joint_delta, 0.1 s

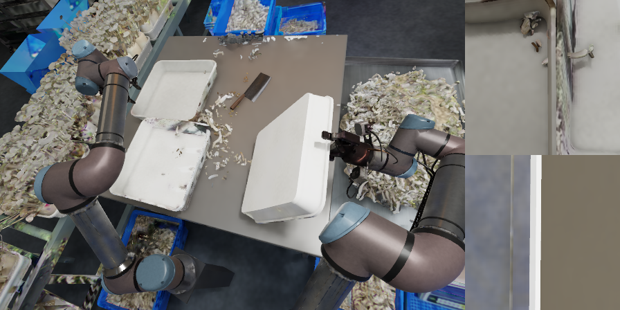R joints 80 -41 58 31 -34 -133, 574 -44 379, -22 88 42, 10 -41 91, 88. L joints 122 -54 50 -93 -93 -68, 593 810 293, 13 2 -99, -97 -18 -13, 72. Camera 196 -136 1058, 31 40 -86, 44 -86 -24

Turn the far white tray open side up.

R503507502507497488500 L500500500500500500501
